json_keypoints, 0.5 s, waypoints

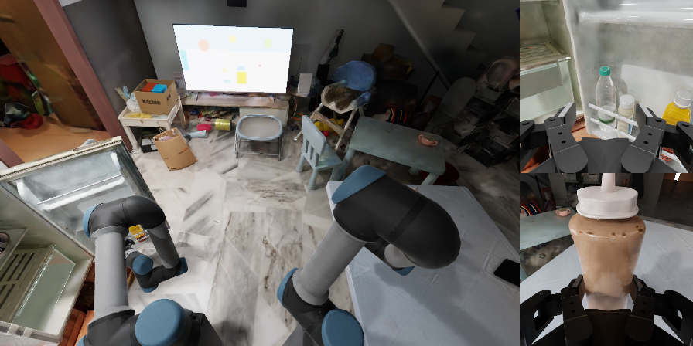R 468 -596 915, 47 -75 -47, -85 -53 0, 50. L 363 737 556, 40 84 -36, 90 -44 -1, 68. Camera -115 -9 1678, 69 2 -72, 5 -100 3
{"right": {"points": [412.5, -506.0, 971.4, 498.2, -577.2, 914.8, 438.7, -614.1, 914.4]}, "left": {"points": [314.7, 635.7, 599.1, 402.6, 717.5, 555.1, 323.3, 755.9, 556.3]}}

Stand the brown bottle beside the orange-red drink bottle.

{"right": {"points": [503.8, -365.9, 936.3, 602.0, -404.3, 877.1, 587.1, -430.5, 877.1]}, "left": {"points": [314.6, 635.7, 598.8, 402.5, 717.4, 554.8, 323.1, 755.8, 556.0]}}
